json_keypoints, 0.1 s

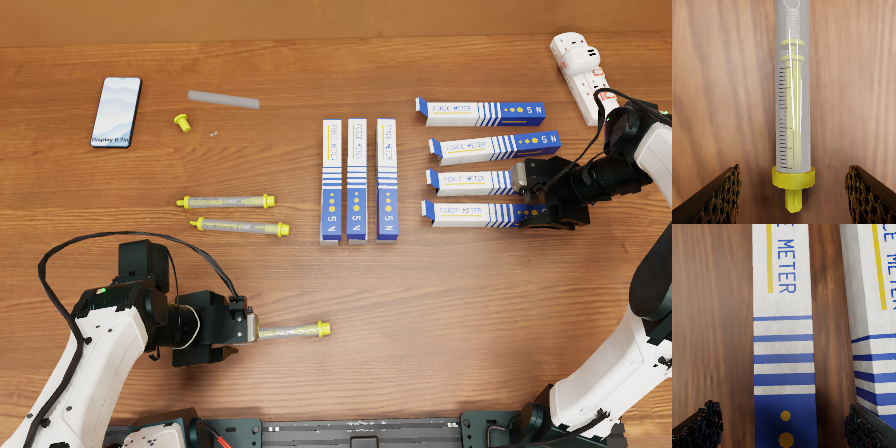R 352 -290 55, 3 50 -86, 100 -4 1, 59. L 160 202 40, 1 -42 -91, -100 -5 1, 50. Camera 68 26 801, 34 0 -94, -3 -100 -1
{"right": {"points": [348.6, -351.0, 158.8, 313.0, -288.7, 54.9, 391.6, -292.2, 55.6]}, "left": {"points": [159.5, 252.4, 148.5, 125.5, 200.3, 40.1, 195.2, 203.5, 39.2]}}

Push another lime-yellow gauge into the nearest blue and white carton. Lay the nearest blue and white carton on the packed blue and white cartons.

{"right": {"points": [348.9, -351.8, 151.5, 311.8, -289.8, 47.8, 391.2, -292.9, 48.0]}, "left": {"points": [159.6, 253.2, 142.0, 125.4, 201.4, 33.5, 195.3, 204.5, 32.6]}}
